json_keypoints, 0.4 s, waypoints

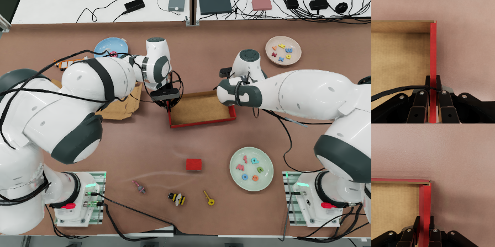R 423 -190 27, -1 0 -100, 15 -99 -1, 18. L 374 128 47, -42 -5 -91, -14 99 1, 10. Camera -12 26 938, 33 2 -94, -1 -100 -2
{"right": {"points": [424.2, -190.4, 146.6, 419.9, -171.4, 26.7, 425.6, -208.7, 26.5]}, "left": {"points": [424.2, 133.8, 156.1, 371.5, 142.9, 47.7, 375.6, 113.3, 47.3]}}

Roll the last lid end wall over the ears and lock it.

{"right": {"points": [424.2, -185.6, 145.5, 422.3, -176.3, 25.5, 425.5, -196.2, 25.6]}, "left": {"points": [423.4, 134.5, 156.2, 371.4, 138.7, 47.7, 374.1, 118.9, 47.4]}}
